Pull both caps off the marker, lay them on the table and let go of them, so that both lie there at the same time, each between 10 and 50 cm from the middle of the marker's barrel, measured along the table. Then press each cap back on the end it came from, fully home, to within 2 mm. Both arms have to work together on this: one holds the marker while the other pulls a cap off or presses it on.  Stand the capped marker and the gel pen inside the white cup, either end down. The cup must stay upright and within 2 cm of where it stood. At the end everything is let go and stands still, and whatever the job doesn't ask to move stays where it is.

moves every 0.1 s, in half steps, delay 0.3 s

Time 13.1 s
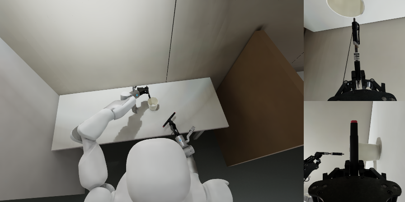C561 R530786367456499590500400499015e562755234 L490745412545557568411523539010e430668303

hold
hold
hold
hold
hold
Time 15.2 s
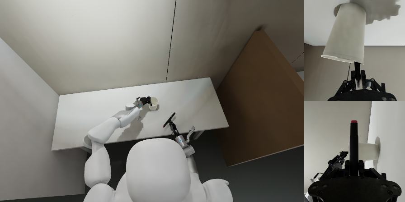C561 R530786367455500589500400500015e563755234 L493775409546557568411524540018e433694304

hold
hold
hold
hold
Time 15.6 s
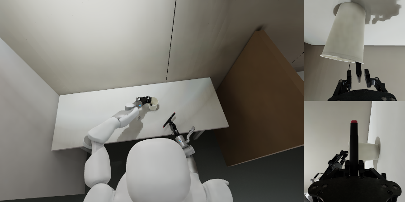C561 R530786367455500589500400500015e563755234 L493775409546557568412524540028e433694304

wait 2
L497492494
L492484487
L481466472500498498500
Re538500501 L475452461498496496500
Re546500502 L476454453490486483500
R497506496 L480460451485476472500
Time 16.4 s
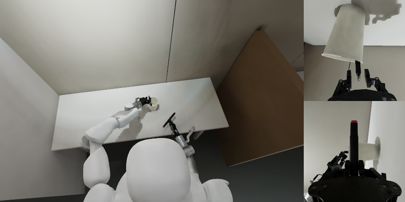C561 R530786367455500589500400500015e563755234 L491774407546557568411525539028e429692303

L488478448477466459500
L494488451470458450500
Re540498503 L496496449468454446500
Re544498505 L496498449468454446500
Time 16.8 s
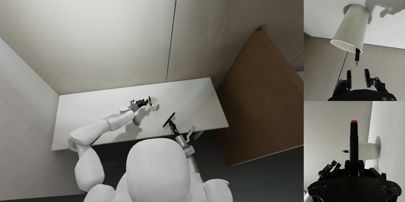C561 R530786367455500589500400499015e568755235 L486766398545556569412541524028e416686298

R496502498 L496500449466456446500
L494500449466456446500e459548455
R492498499 L494500451468454446500e461552453
R484498498e520498504 L494500449469452444500
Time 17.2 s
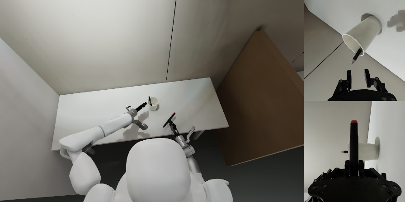C561 R530786367455500589500400500015e572754235 L485765388543555571434573484028e406691291

R464500496e513500506 L496504447466452448500
R448502494 L495508445462452451500
R429500491 L495514443459452459500
R417502490 L493520441454452462500
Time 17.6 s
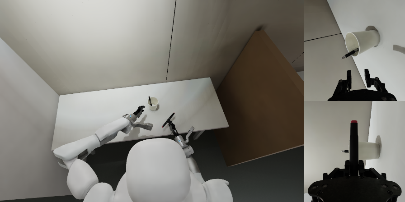C561 R528786366456500590500400500015e572754235 L483765379540556573478583448028e400700282

R409502489e482502514 L497524439452452464500
R408502491e487502521 L493526439452450466500
R409502489 L495526439452450466500
R411504487 L497526439450452466500
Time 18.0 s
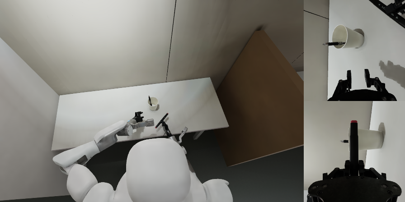C561 R514786365456499590500400499015e567755236 L480769367532568566524561425028e398709276

R423504489 L499524443454456468500
R434504492e497502528 L498522449457458471500
R458502495e514502532 L498518464470470480500
R470504494 L499512478481480488500
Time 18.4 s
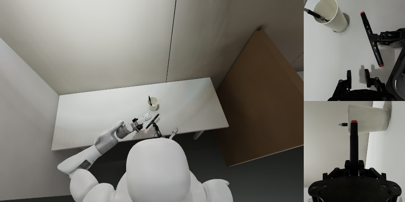C561 R496786363455500589500400499015e562755239 L479775355529582550562523425028e400719270

R490506497 L499504492493492495500
R498506496
R502506496
R502506496
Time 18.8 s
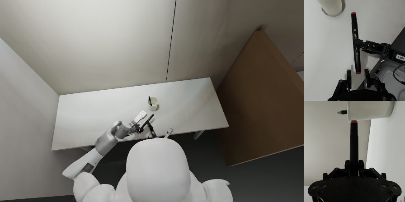C561 R488785362455499589500400500015e560755243 L478778348531587539578500437028e403726266

R502506498
R502506498
R504504498
R504502498
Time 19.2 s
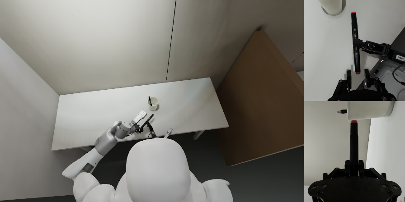C561 R487785362455499589500400500015e560755243 L478778348531587539578500437028e403726266

hold
hold
hold
L511512509
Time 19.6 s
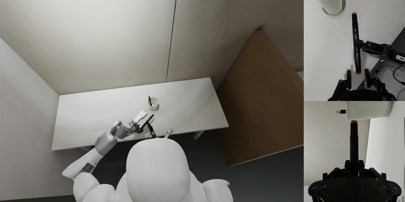C561 R488786362455500589500400500015e561755243 L478778348531587539578500437028e403726266

L522524521
L526536517498500498496
L519542512e503484525
L507534505500500500494e493476521
L496520503
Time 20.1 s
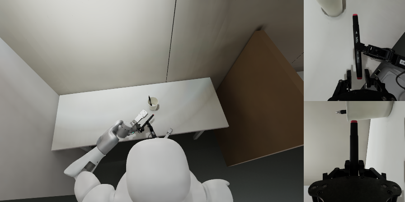C561 R488786362455500589500400500015e561755243 L480781351531587539578500437028e405726268

L498506502500500502477
L500502500500500500478
L500498500500500500487e493484509
L500498500500500500487e493484509
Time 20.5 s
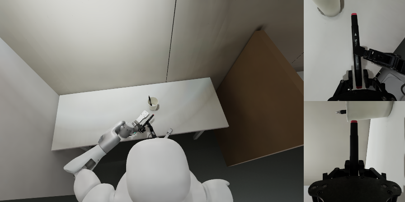C561 R488786362455500589500400500015e561755243 L482787352532586539578500437018e405724271

L500498502500500502487
hold
hold
L497500496
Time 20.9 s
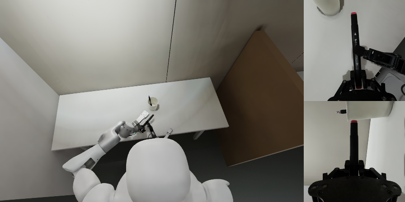C561 R488786362455500589500400500015e561755243 L482787352532587539578500437014e404722272

L493500491
L484500480
R502502502 L481502476e471474488
R507504505 L485504478e474472497
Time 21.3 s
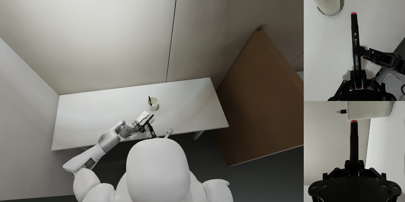C561 R487786362455499589500400499015e561755243 L482787352531587539578500437014e404722272

R513506506 L487504478
L490498487
L490500487
L490500487
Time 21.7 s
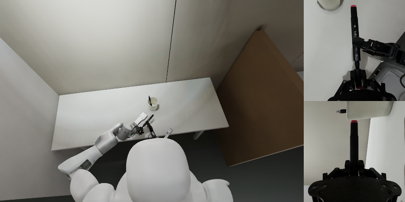C561 R487786362455500589500400500015e561755243 L479787348532587539578500437014e400719270

L493500491e486478502
L495502489e488476503
L491500489
L493500489
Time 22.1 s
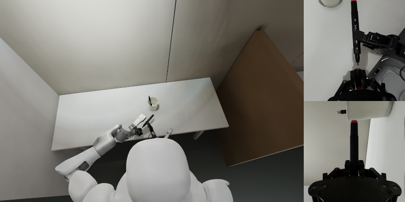C561 R488786362455500589500400500015e561755243 L477787346531587539578500438014e398718268

L497500494
L500502496
L500502496
L500502496
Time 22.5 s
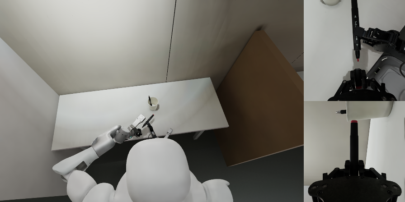C561 R488786362455500589500400500015e561755243 L476786345531587539578500438014e396715268

L500502496
hold
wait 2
L487506505
L473514511
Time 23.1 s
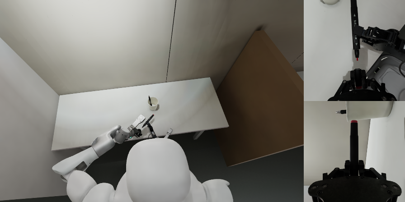C561 R488786362455500589500400500015e561755243 L476787344531587539578500437014e396715268

L445538522
L428556526
L427572523
L437576521
L460566511
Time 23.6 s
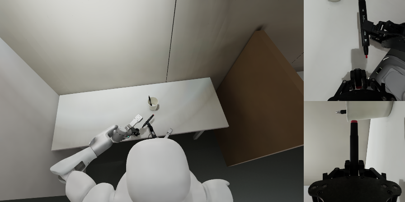C561 R488786362455500589500400500015e561755243 L470791347532586539577500437014e394713267

L482554502
L498532498
L500520496
L502508498500500500514
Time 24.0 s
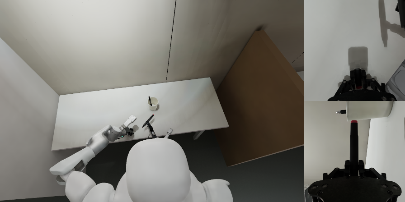C561 R488786362455500589500400500015e561755243 L459804351531586539578500438014e394714267

L500506496500500500512
L500504498500500500510
L500504498
hold
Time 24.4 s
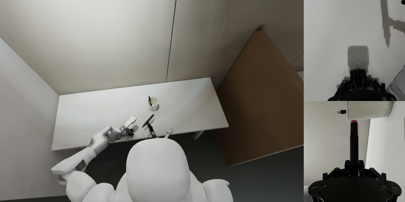C561 R488786362455500589500400500015e561755243 L459807351531587539578500438019e395715267

hold
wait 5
L500488500
L502478502
L512456514
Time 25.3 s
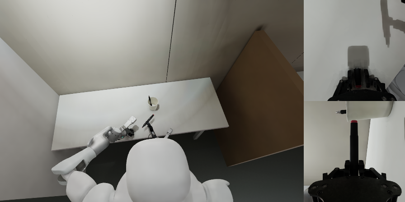C561 R488786362455500589500400500015e561755243 L459807350531587539578500438025e395715267

L521440527
L539430547
L554428557
L560430568502502498505
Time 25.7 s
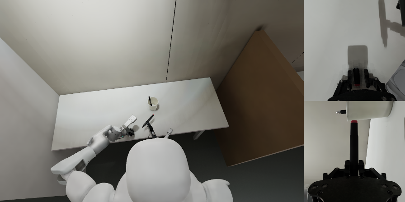C561 R488786362455500589500400500015e561755243 L460803351531587538578500438025e395714268

L560434572502500498505
L566440567
L571444561
L583458546
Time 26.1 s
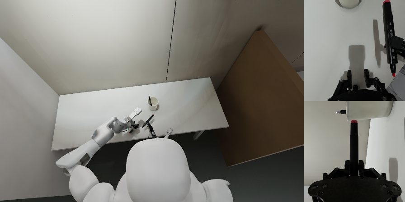C561 R488786362455500589500400500015e561755243 L470790362531587538578500437028e401713277

L590470537
L590484521
L583488514e558492537
L560494507e539484529
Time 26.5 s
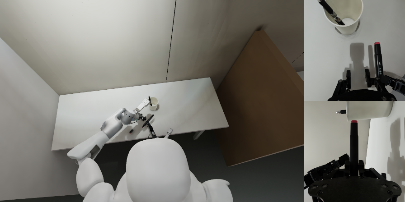C561 R488786362455500589500400500015e561755243 L485781372531587539578500438030e412713287

L537494509
L513498506
L506496501
hold
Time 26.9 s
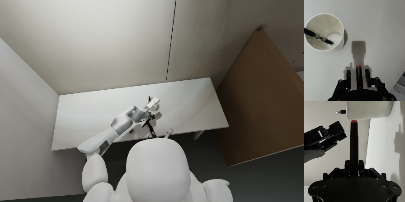C561 R488786362455500589500400500015e561755243 L500780375532586539578499438030e422712294

hold
L500510500
L500520498
L498532498500502500492
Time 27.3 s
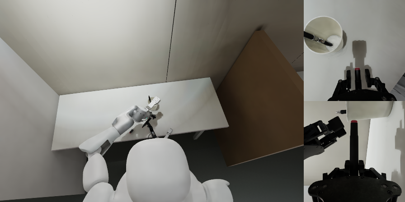C561 R488786362455500589500400500015e561755243 L501780375531586539578500438030e424712294

L500536496498502500492e503496504
L498526498498500502494e503492504
L500512500
L502502502502500500478
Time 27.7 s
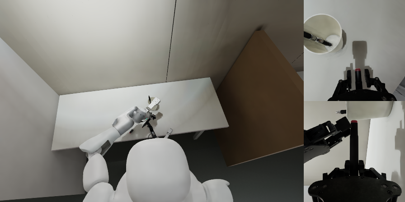C561 R488786362455500589500400500015e561755243 L501784375532586539578500437026e424713294

L500500500500500500478
L500500500500500500488
L500500500500500500488
L500500500500500500488
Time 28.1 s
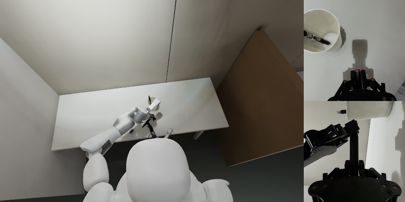C561 R488786362455500589500400500015e561755243 L501786375531587539578500437013e425712295

hold
L502500504
L505500507
L510500513
L514498520
R494498497 L510496519
R488496497 L508494519
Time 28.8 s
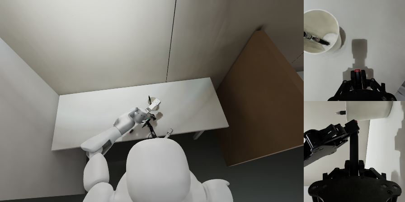C561 R488786362456500590500400500015e561755243 L502787375531587538578500437013e426712295

L508496513
L510498513e515484512
L511498511e513484512
L507498511
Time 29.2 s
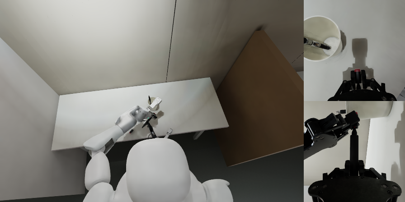C561 R488786362455500589500400500015e561755243 L503787378531587539578500437013e429711297

L507498509
L505498507
L503498504
hold
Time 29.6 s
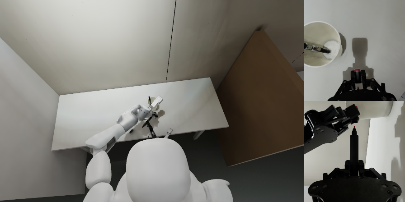C561 R488786362455500589500400500015e561755243 L505787380531587539578500437013e432709298

hold
hold
hold
L489498511
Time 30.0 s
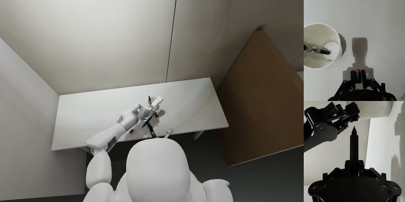C561 R488786362455500589500400500014e561755244 L506787380531587539578500437013e432709299

L476500519
L444504529
L419510535
L398520530
L397528520
L400544508
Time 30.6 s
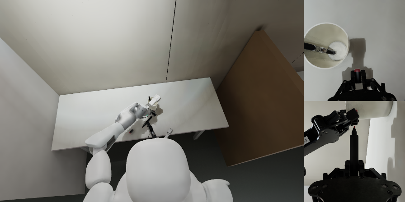C561 R488786362455500589500400500014e561755244 L500787384532586538577499436013e431708299

L405554503
L420564494
L431568492
L459558493
